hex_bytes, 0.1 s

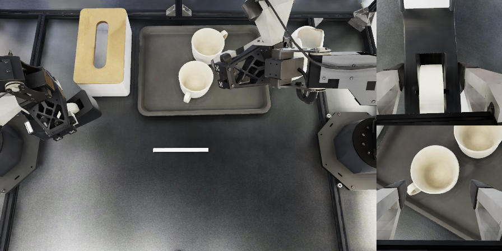R 93 479 287, -45 73 51, 85 17 50, 61. L -276 598 194, -1 100 -1, -49 0 87, 51. Camera 691, 2 96 28, 100 -2 0

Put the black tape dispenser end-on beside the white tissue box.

80080080080080080000082783875A8008027BDD50
